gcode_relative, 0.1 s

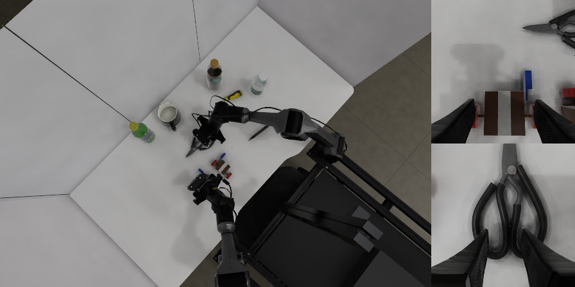R 410 11 28, 1 36 -93, 100 -3 0, 33. L 289 168 55, 49 2 -87, 1 -100 -2, 64. Camera 245 132 1233, 10 -10 -99, -73 -69 0

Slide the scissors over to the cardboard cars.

T1 G91 G1 X0.1 Y0.7 Z-2.5 A-0.1 B0.3 C0.0 S32.0
T2 G91 G1 X0.0 Y0.0 Z0.0 A0.0 B0.0 C0.0 S64.7
